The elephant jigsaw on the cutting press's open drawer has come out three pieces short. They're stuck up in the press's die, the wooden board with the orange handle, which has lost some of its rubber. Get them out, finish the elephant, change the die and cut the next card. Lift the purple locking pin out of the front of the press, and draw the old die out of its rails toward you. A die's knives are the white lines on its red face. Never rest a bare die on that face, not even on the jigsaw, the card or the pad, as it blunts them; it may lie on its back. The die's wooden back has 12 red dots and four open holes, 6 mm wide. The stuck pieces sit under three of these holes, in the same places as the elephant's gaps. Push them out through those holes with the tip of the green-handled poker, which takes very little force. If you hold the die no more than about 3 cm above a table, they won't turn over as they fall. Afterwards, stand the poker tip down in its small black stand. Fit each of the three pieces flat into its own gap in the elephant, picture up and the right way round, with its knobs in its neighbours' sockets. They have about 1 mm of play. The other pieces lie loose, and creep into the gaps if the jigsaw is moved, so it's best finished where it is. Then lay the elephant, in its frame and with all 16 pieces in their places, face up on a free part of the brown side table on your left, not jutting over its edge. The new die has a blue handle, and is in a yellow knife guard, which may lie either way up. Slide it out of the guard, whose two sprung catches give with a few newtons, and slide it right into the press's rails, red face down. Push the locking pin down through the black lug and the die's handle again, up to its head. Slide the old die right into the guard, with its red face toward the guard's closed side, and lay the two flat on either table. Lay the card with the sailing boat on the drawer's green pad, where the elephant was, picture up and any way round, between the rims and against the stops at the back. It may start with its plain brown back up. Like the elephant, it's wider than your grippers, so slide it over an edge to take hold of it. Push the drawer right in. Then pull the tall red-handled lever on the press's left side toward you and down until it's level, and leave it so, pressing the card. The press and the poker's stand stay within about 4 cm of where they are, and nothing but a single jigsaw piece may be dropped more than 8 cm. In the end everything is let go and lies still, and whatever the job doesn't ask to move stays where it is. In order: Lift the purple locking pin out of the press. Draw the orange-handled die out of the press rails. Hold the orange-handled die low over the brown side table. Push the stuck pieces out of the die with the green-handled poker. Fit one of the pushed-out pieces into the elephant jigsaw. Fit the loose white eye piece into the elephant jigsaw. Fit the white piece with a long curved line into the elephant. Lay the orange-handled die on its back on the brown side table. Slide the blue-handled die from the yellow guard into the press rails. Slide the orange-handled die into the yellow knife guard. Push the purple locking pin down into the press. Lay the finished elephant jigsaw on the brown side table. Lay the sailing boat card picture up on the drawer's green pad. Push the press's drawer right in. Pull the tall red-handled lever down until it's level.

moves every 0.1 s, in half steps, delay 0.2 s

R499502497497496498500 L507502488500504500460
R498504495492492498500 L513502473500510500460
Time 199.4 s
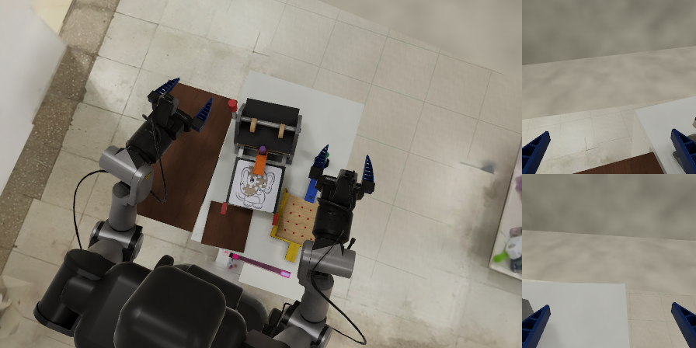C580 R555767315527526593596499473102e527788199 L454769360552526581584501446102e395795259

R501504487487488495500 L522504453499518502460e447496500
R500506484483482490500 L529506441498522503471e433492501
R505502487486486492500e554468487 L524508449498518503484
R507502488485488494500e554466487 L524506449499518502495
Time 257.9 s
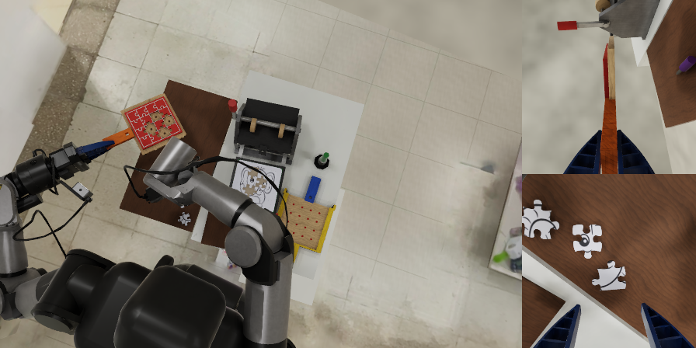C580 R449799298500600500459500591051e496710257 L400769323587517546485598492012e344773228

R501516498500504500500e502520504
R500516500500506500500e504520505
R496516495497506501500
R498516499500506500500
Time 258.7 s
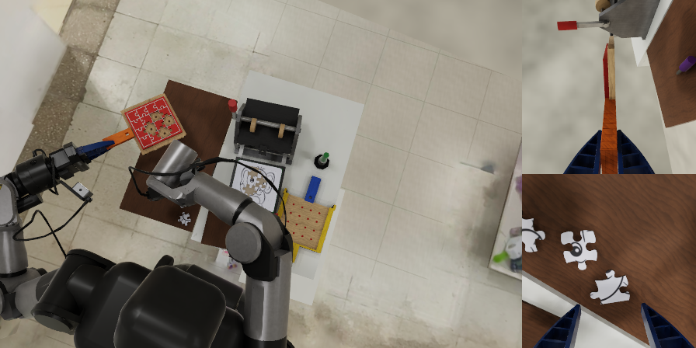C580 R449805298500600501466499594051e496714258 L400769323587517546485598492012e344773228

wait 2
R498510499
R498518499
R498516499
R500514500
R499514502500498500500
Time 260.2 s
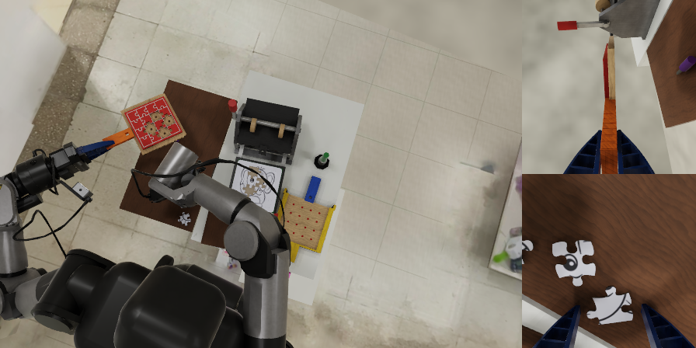C580 R449811298500600501465499593052e494717258 L400769323587517546485598492012e344773228

R500504500
R501504498
R501504498
R500504500
R500504500
R501504498
R501502498
R500502500500500500495
R500502500500500500495
R500502500500500500492
R500502500500500500492
R500502500500500500492
R500502500500500500492
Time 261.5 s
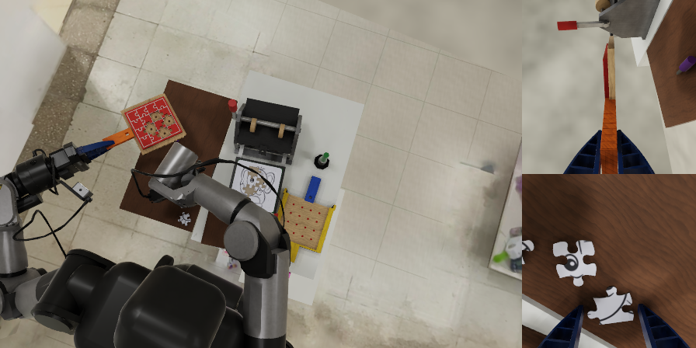C580 R449811298500600500465500594043e494717258 L400769323587517546485598492012e344773228

R499502502500500500492
R499502502500500500492
R500502500500500500492
R500502500500500500494
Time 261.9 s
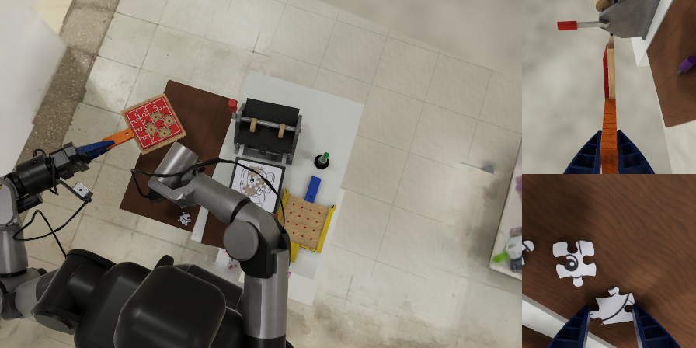C580 R449811298500600500465500594033e494717258 L400769323587517546485598492012e344773228

R500502500500500500495
R500502500500500500495
R500502500500500500506
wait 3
R500488500500498500500
R500472500500494500500
R500438500500484500500
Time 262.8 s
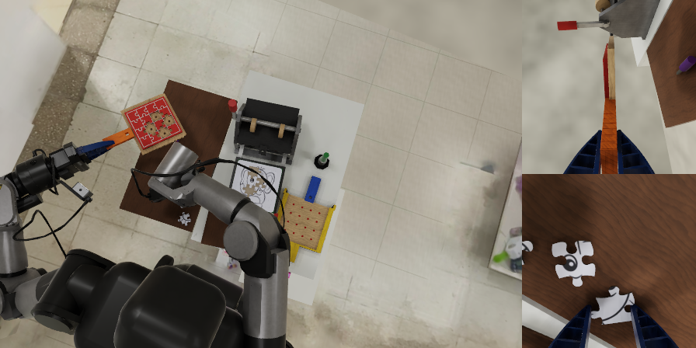C580 R449811298500600500464500593033e495716258 L400769323587517546485598492012e344773228

R498414499499476502500
R507410504501470503500
R518416505502466501500
R541444509502468501500
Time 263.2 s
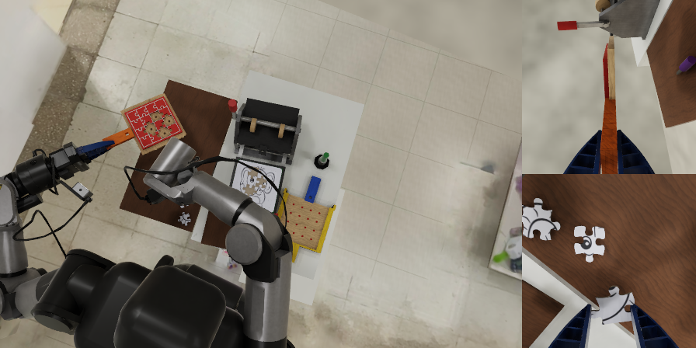C580 R450796298500600500449500586033e497711257 L400769323587517546485598492012e344773228

R558468512502470501500
R550486510500480500500
R548494509500482500500
R560500511500478500500
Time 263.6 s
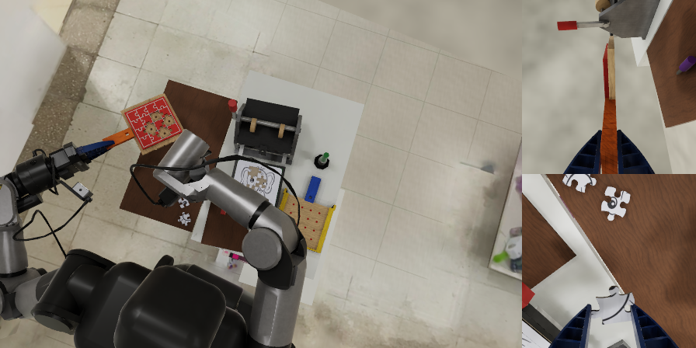C580 R459788301500600501432499573033e505706255 L400769323587517546485598492012e344773228

R567500512498478499500
R568502511498478499500
R570500514500478500500
R568500513500478500500
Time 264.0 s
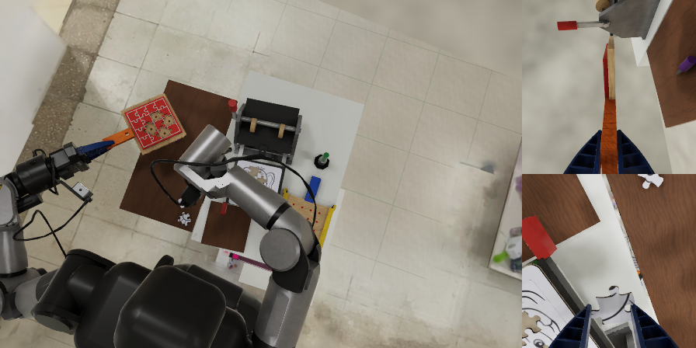C580 R471788303500600500420500559033e513707254 L400769323587517546485598492012e344773228

R560502511500480500500
R552502509500484500500e525490489
R544502507500486500500e518488489
R539498508500490500500
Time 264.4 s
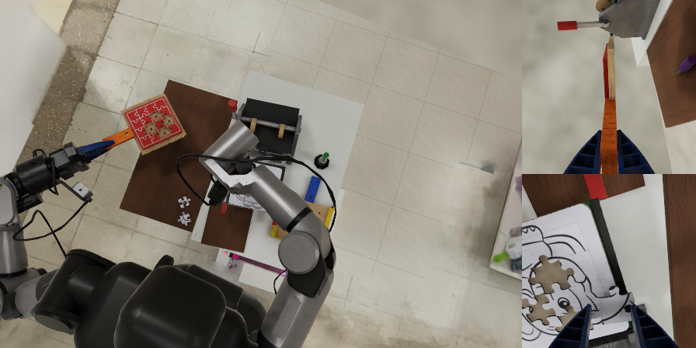C580 R484789306499600500411499546033e521707252 L400769323587517546485598492012e344773228

R527498506500494500500
R521502503500494500500
R519504504500494500500
R517504503500496500500e499492497
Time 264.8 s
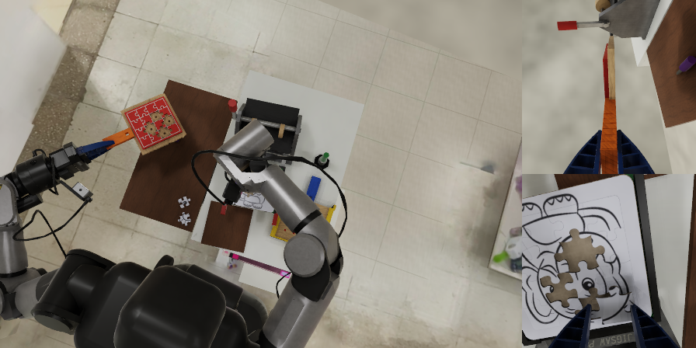C580 R490789307500600501408500539033e523706251 L400769323587517546485598492012e344773228

R515504502500496500500e499488497
R519500504501496498500
R512500502
R505502503
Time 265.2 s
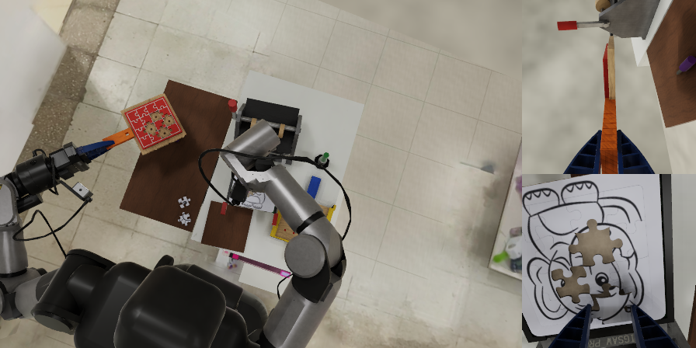C580 R493790308500600500407500536033e524706250 L400769323587517546485598492012e344773228

R503506502
R502504501
hold
hold
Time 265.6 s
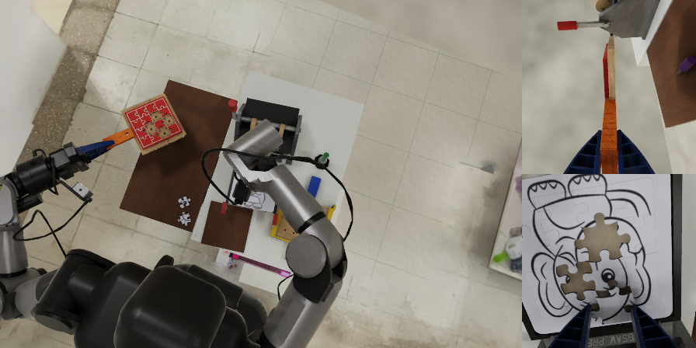C580 R494791308500600501407500536033e524706250 L400769323587517546485598492012e344773228

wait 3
R501504498500498500500
R501508498
R499506497
hold
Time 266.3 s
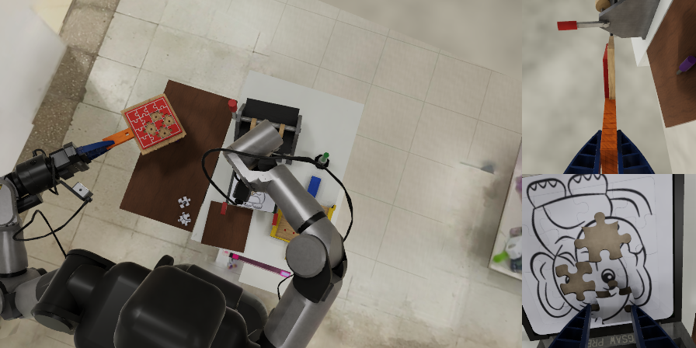C580 R494792308500600501406499535033e525706250 L400769323587517546485598492012e344773228

hold
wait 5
R500500500500500500514
R500500500500500500513
R500500500500500500507
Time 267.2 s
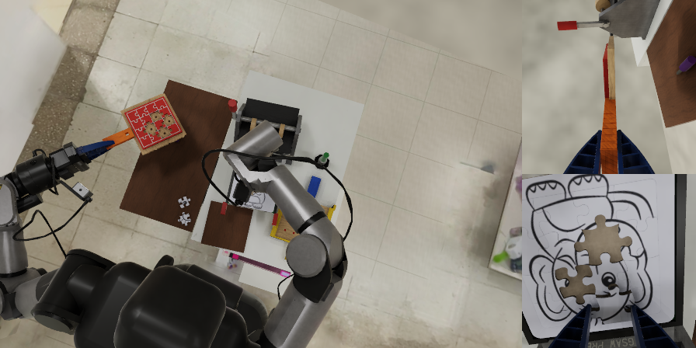C580 R494792308500600501406500535038e525706250 L400769323587517546485598492012e344773228

R500500500
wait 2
R500492500
R498484499
R479474493499506502500
R460470486499512502500
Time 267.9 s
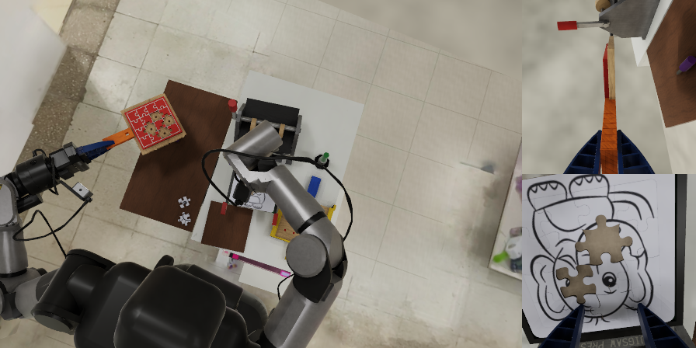C580 R494791308500600500406500535045e524705250 L400769323587517546485598492012e344773228

R443478479500514500500
R434490474500518500500
R433496476500516500500
R435496477500514500500
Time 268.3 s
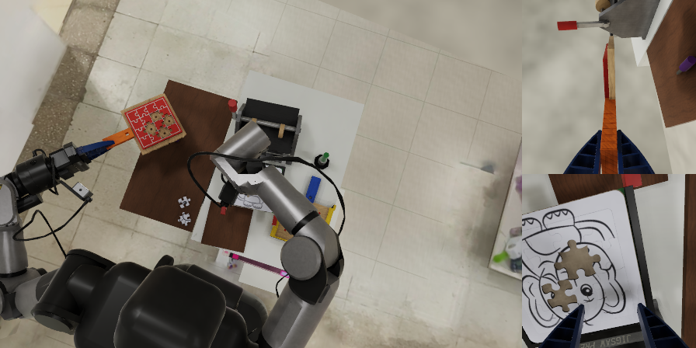C580 R484787304499600500412499547045e520702250 L400769323587517546485598492012e344773228

R431496475500516500500
R430498474500518500500
R458498485500510500500
R459498484500508500500
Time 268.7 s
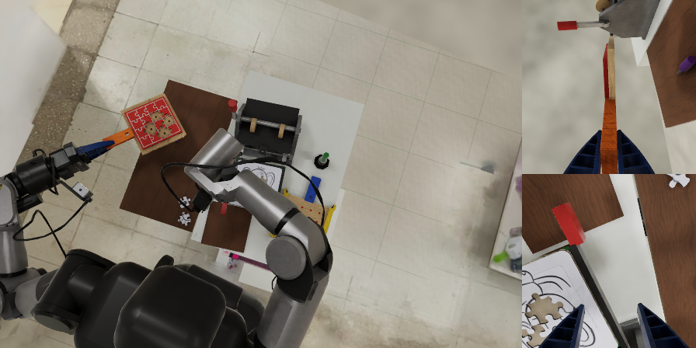C580 R470787299500600500420500559045e514700252 L400769323587517546485598492012e344773228

R443498479500518500500e470508508
R428498473500518500500e462512511
R455500482499508502500
R459500484500508500500
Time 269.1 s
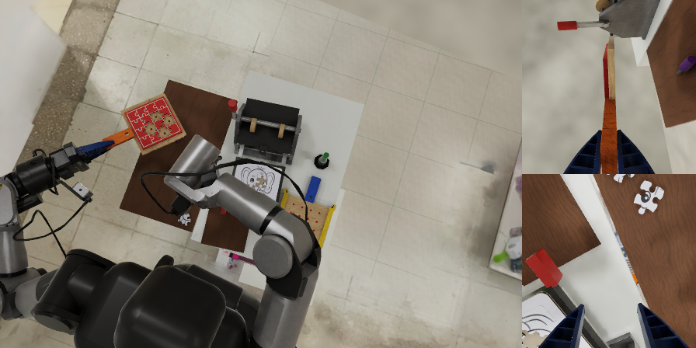C580 R460786295500600500427500569045e508700253 L400769323587517546485598492012e344773228

R443500479500518500500
R431500475500518500500
R440520480500524500500
R448536482500528500500e464534512
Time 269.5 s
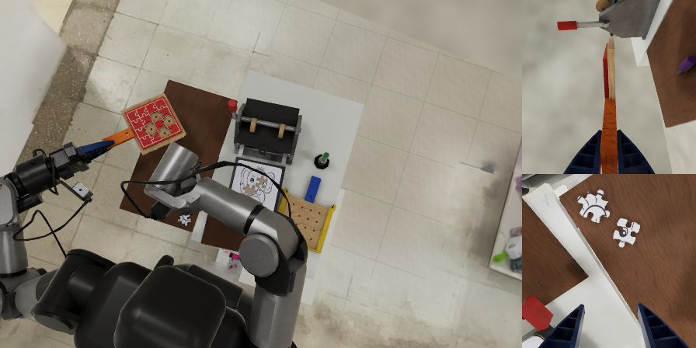C580 R449787291500600500435500576045e501702254 L400769323587517546485598492012e344773228

R470530488498518499500e481534512
R483532490496512502500
R494538499500514500500
R499538497500512500500
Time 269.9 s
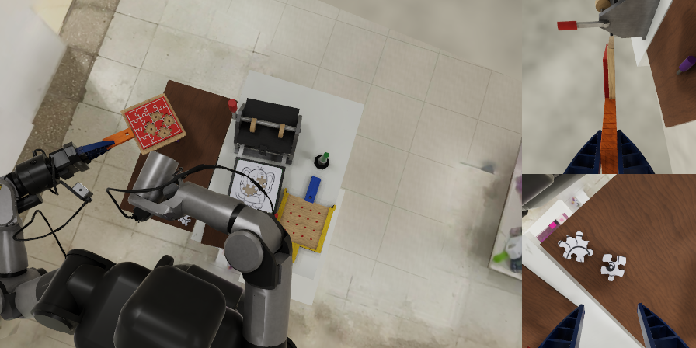C580 R442793288500600500448500585045e495706256 L400769323587517546485598492012e344773228

R499530497500510500500
R499526497500508500500
R497518498e502522505
R499514497498504499500e503522506
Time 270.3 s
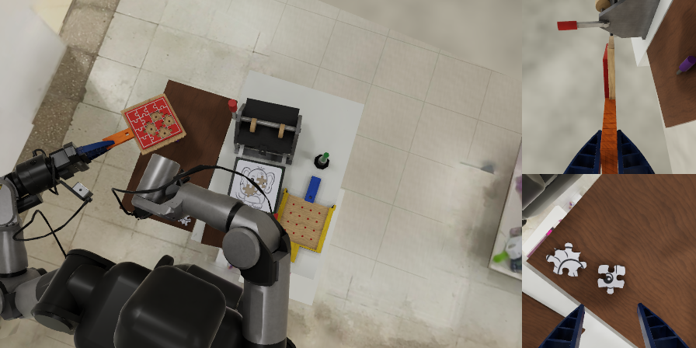C580 R442800288500600500455499589045e494709257 L400769323587517546485598492012e344773228

R496514495497506501500
R498514499
R500514500500504500500
R500514500500506500500
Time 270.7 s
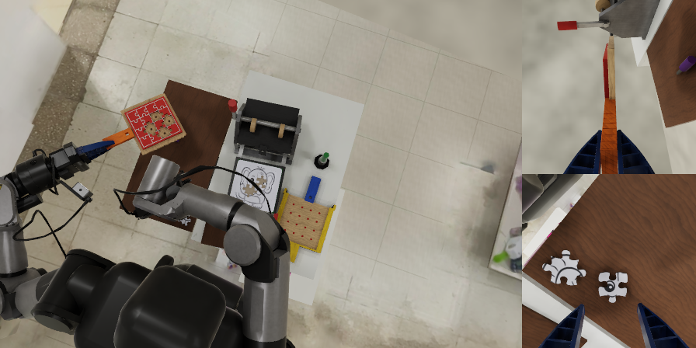C580 R442803288500600500457500590045e494712257 L400769323587517546485598492012e344773228

R500510500
hold
hold
hold
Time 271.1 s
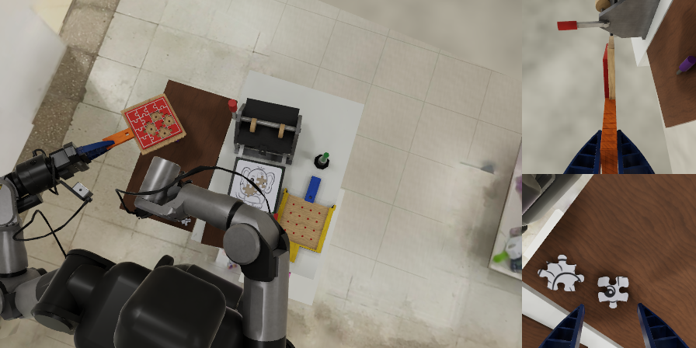C580 R442805288500600500460500591045e494713257 L400769323587517546485598492012e344773228

R497510501
R497518501
R500514500
R499510502
R497512501
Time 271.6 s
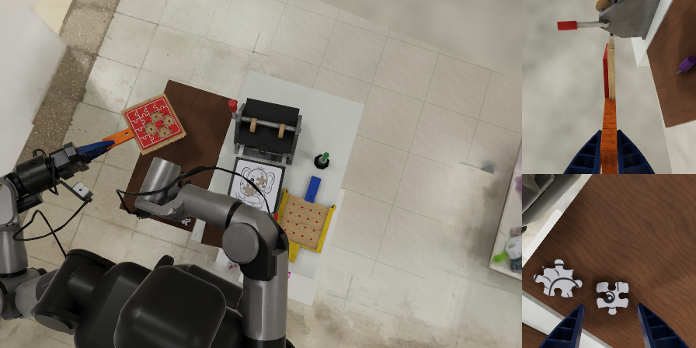C580 R441807288500600500460500592045e493714258 L400769323587517546485598492012e344773228

R498514499
R500512500
R500512500
R500510500
